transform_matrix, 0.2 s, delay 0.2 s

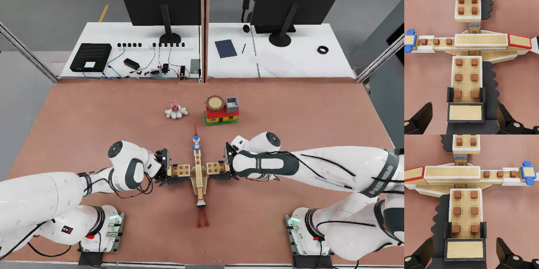R 274 -119 122, -3 42 -91, 100 9 0, 88. L 244 180 145, 5 -40 -91, -100 -9 -1, 88. Camera 1 -1 1046, 44 1 -90, 1 -100 -1
right matrix: -0.081 0.996 -0.033 0.274 0.904 0.087 0.420 -0.119 0.421 0.004 -0.907 0.122; gripper: 0.088
left matrix: 0.074 -0.996 0.048 0.244 -0.911 -0.087 -0.402 0.180 0.405 -0.014 -0.914 0.145; gripper: 0.088

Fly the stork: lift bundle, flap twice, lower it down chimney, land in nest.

right matrix: -0.079 0.996 -0.033 0.274 0.903 0.086 0.420 -0.122 0.422 0.004 -0.907 0.123; gripper: 0.089
left matrix: 0.079 -0.996 0.038 0.244 -0.902 -0.087 -0.423 0.185 0.424 -0.001 -0.905 0.119; gripper: 0.089
